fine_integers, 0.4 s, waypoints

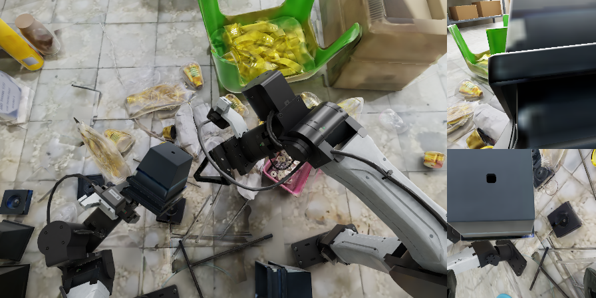R 261 -11 287, 1 81 -59, 39 -54 -74, 94. L 297 141 221, 56 -83 -5, -83 -55 -5, 6. Camera 148 1 765, 28 -9 -96, -30 -95 0
26114,-1143,28709,-21641,-4373,-2333,9379,29670,14108,22103,16605,-9441,16328,599

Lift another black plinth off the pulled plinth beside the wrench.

28527,1512,30328,-20708,-4096,-3146,9472,29732,14150,22098,16597,-9606,16485,0
